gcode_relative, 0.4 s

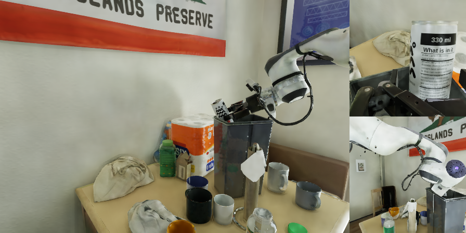R 810 -135 364, 71 56 -42, 66 -74 12, 88. Camera 260 569 538, 77 -60 -20, -61 -79 0

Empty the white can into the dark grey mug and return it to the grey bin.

G91 G1 X-0.4 Y-0.1 Z0.5
